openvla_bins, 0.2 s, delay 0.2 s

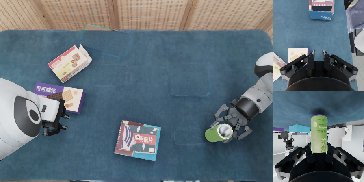R 306 155 739, -74 67 -3, 65 72 -24, 53. L -275 118 764, 26 37 89, -15 93 -34, 30. Camera 861, 0 -35 -94

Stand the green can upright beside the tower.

128 129 131 128 128 128 42 128 128 128 128 128 128 90
